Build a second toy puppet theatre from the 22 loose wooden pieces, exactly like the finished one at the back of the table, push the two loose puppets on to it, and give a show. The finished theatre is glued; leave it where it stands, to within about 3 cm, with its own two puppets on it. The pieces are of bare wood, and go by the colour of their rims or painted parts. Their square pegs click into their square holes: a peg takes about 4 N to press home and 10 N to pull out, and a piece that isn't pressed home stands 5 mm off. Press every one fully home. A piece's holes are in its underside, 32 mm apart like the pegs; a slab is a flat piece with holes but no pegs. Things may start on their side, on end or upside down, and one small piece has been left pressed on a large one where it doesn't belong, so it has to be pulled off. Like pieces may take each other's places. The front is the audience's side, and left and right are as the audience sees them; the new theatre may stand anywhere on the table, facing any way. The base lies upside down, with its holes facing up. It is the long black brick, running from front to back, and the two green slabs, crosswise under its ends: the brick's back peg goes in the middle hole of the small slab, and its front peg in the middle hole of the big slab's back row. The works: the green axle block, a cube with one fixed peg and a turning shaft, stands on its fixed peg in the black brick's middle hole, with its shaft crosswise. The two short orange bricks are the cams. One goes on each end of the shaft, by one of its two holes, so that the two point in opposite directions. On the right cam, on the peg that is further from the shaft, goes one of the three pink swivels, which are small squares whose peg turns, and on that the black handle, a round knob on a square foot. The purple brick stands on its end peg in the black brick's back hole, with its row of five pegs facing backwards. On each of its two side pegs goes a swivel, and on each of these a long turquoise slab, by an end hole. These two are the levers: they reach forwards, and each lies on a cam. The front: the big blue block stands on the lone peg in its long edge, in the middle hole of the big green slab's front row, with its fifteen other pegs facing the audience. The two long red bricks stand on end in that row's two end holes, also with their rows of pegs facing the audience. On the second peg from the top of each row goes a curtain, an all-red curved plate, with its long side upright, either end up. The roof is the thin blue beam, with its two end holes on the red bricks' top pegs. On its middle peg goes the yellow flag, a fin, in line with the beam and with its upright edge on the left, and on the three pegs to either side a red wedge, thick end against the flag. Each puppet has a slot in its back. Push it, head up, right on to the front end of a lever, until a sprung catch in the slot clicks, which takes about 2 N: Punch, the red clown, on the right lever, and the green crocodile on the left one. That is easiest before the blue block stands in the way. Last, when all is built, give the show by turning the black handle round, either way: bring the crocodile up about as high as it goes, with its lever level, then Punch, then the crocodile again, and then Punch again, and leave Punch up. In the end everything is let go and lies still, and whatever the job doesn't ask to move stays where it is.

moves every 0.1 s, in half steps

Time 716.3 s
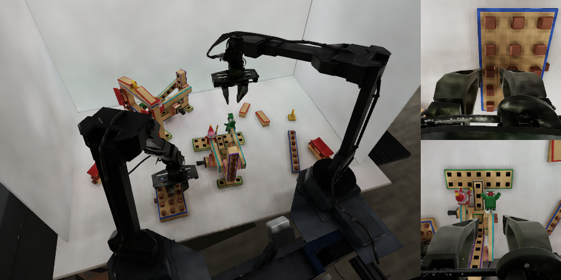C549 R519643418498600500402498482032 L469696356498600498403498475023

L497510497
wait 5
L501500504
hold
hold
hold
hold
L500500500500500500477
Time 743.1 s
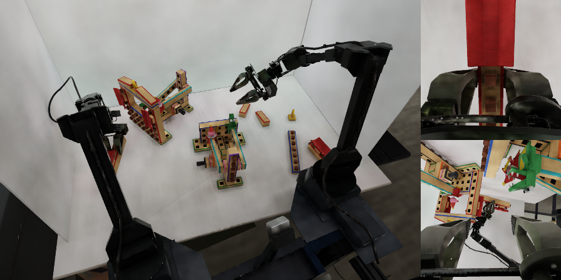C549 R521646428418553481469485594055 L409685391512594468401513499031

R421488452566422506496 L595434469478414466490
R416488448572416510500 L597438472474416464490
R416492448573414511500 L594442474466418463490
R417494450573414514500 L591446477459418461490
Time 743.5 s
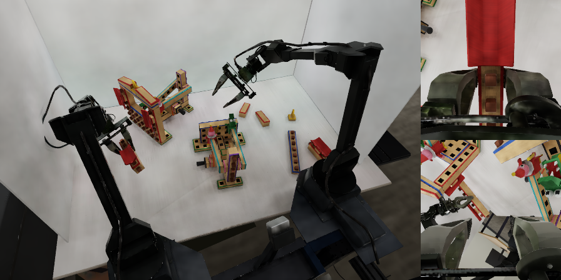C549 R505642418429562466430444545052 L428676385552579469425525438031

R417496453574412515500 L587448481450420461490
R417496453574412518500 L583450484444420459490
R417494453574414521500 L573446490437424457490
R416494454572414522500 L567446495432426455490
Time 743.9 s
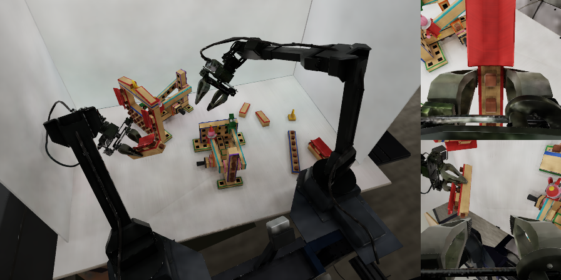C549 R490640409441571462432431475052 L442668382582553478470506405031

R414490455572416522500 L554450501437438457490
R413488454572416525500 L542458506442448457490
R410486451570416527500 L528468505457462466490
R410484451569418528500 L518480503468474472490
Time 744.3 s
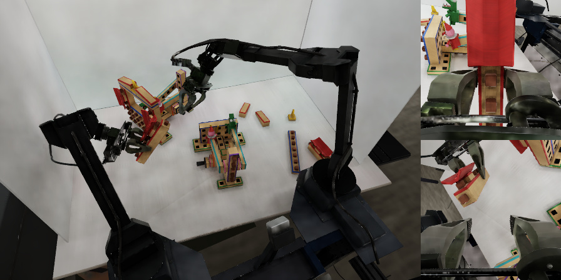C549 R475637399449579466472447420052 L449661384595530491498478403031

R416490454559432523500 L511490501483486483490
R421496460552442521500 L507496499492494491490
R444518477530468514500 L505498496496498495490
R461532491512486505500 L503500495
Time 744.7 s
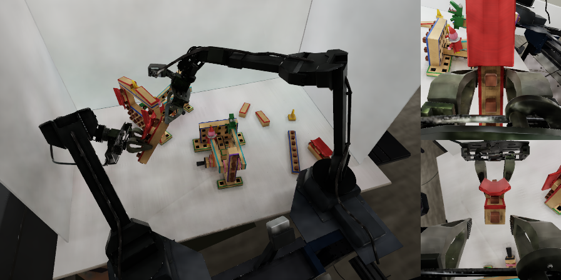C549 R463637391450582471505470405052 L450661384596526494501474404031

R480526501 L503500495
R490512506 L502500496
R494502508
R494502505 L502500496
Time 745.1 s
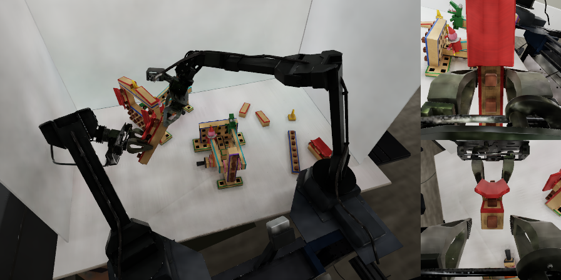C549 R462639391450582472505470405052 L450661384597525494501473404031

R494502508
R495500504
hold
hold
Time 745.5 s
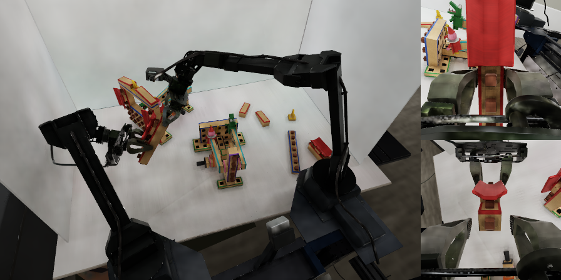C549 R461639392450582472505470405052 L450661384597524494501472404031

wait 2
R488512495503502503500
R477526491
R473542481
R474552473
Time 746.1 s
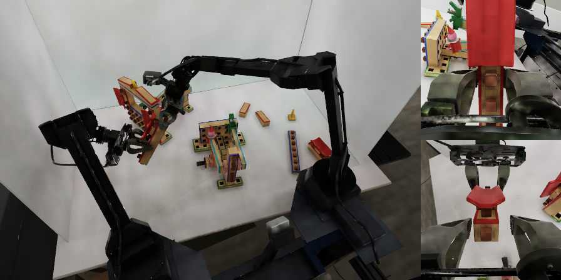C549 R458642392448582474504472404052 L450661384597524494501472404031

R478548474
R485546479
R493530485
R501518489
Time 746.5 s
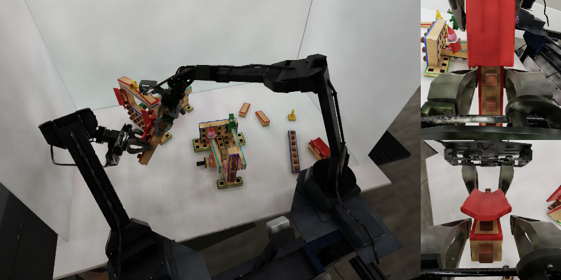C549 R454649390448581475504473404052 L450661384597524494501472404031

R505512490
R505510490
R505508490
R505508490
